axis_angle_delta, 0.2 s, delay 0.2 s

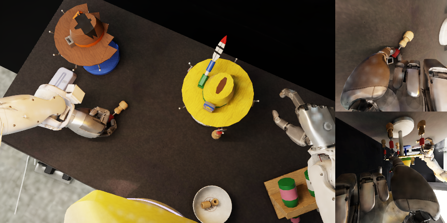R 555 -149 182, 30 67 -68, -88 -8 -47, 38, tips -45 -70 196, -43 -119 200, -22 -78 100, -2 -81 93, 16 -87 81. L 333 292 10, 67 -23 -71, -32 -95 0, 13, tips -40 84 187, -39 110 193, -20 79 100, 0 81 94, 18 85 83. Camera 246 37 955, 20 10 -98, 45 -90 0

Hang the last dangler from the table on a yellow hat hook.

right position: 0.0 0.0 0.0; rotation: 0.04 -0.86 0.51 0.1; gripper: 3.8; thumb: 0.0 0.0 0.0; index: 0.0 0.0 0.0; middle: 0.0 0.0 0.0; ring: 0.0 0.0 0.0
left position: 0.0 -0.1 2.9; rotation: 0.47 -0.40 -0.78 2.0; gripper: 0.0
